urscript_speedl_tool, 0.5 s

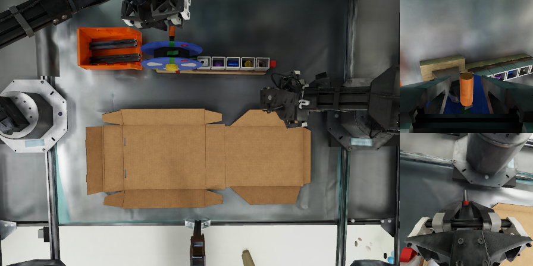R 311 847 67, 68 73 5, 13 -6 -99, 25. L -60 721 237, 37 92 -11, 93 -38 -2, 37. Camera 864, 1 100 -3, 100 -1 0

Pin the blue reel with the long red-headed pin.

speedl(in_tool([-0.001, 0.000, 0.000, 0.01, 0.01, -0.01]), a=5) # right
rq_move(255) # right
speedl(in_tool([0.000, 0.000, 0.000, 0.00, 0.00, 0.00]), a=5) # left
rq_move(255) # left
